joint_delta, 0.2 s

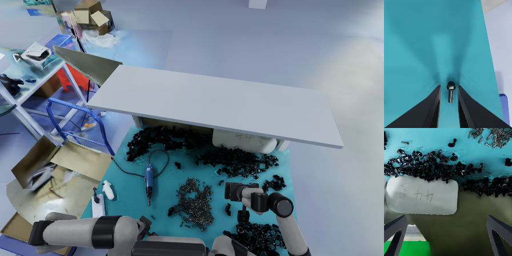R joints 51 82 117 -136 25 -67 -92, 278 -250 364, 59 0 -81, 0 100 0, 89. L joints -50 79 -108 -133 -38 31 -40, 156 201 17, -2 -1 -100, -87 50 1, 19. Camera -65 -52 1155, 65 2 -76, 4 -100 1

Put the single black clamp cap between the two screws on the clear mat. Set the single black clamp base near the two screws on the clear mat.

R500500500500500500500499 L501499501503497497506502
